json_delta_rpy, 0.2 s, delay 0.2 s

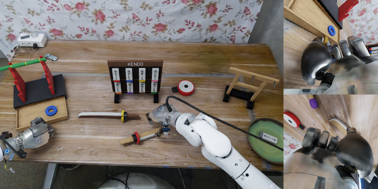R 435 -86 52, -7 28 -96, -95 -31 -2, 43, tips 28 -132 248, 28 -186 247, 29 -143 144, 51 -138 138, 63 -148 117. L 462 402 19, 82 27 -50, 30 -95 -2, 12, tips -40 158 226, -39 180 226, -14 157 133, 6 160 130, 24 168 117. Camera 32 -28 877, 57 0 -82, -1 -100 0

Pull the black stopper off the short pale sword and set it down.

{"right": {"position": {"x": 0.3, "y": 1.4, "z": -5.9}, "rotation": {"roll": 0.5, "pitch": -0.6, "yaw": 0.1}, "grip": 0.48}, "left": {"grip": 0.00}}
